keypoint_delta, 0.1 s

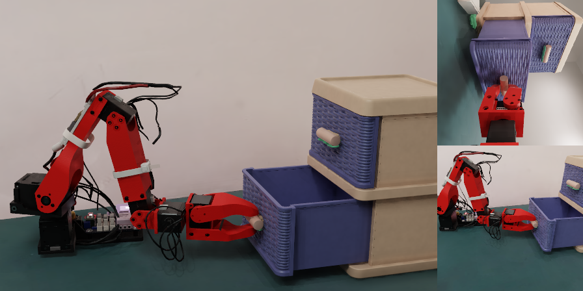R 26 233 586, 99 0 -12, -1 -100 -2, 11. Camera 287, 0 27 96, 100 0 0

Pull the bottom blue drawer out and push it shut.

R505499504500491500500513500
